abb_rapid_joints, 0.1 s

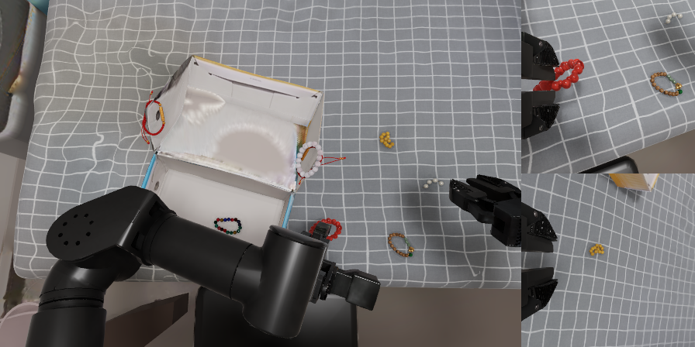R joints -157 -105 141 -125 -117 65 -40, 409 -365 266, 56 10 -82, 18 -98 1, 18. L joints -75 11 -86 -122 67 87 12, 300 -105 143, 24 -31 -92, -92 24 -32, 12. Camera 304 2 868, 20 5 -98, 2 -100 -5
T_ROB_R: MoveAbsJ [-156.8,-105.0,141.4,-125.1,-117.2,65.2,-39.6], vmax, fine, tool0;
T_ROB_R: g_MoveTo 18.2;
T_ROB_L: MoveAbsJ [-75.0,11.1,-86.5,-122.1,66.9,87.0,12.4], vmax, fine, tool0;
T_ROB_L: g_MoveTo 12.2;

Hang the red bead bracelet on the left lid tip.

T_ROB_R: g_MoveTo 19.1;
T_ROB_L: MoveAbsJ [-87.7,13.3,-88.7,-116.4,106.1,77.5,49.0], vmax, fine, tool0;
T_ROB_L: g_MoveTo 0.0;
